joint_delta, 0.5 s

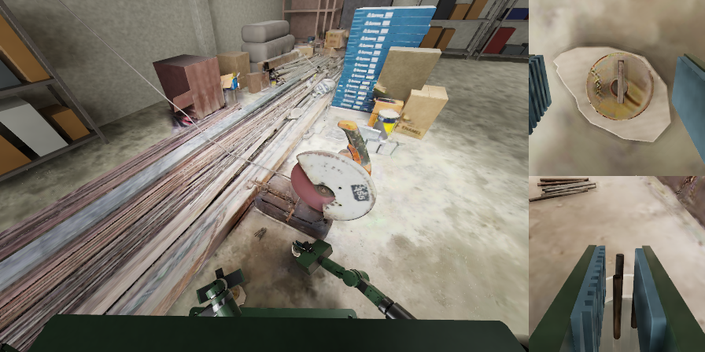R joints 104 -72 -132 -68 65 12 -43, 539 -125 79, 67 55 -50, 63 -78 -1, 14. L joints -74 -90 150 -111 34 99 -78, 356 188 126, 30 14 -94, 44 -90 0, 59. Torso joints 194. Base. Camera 141 -2 939, 72 3 -70, 2 -100 -3

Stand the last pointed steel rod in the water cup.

R434468662383329671564523 L500500500500500500500501 B500500500
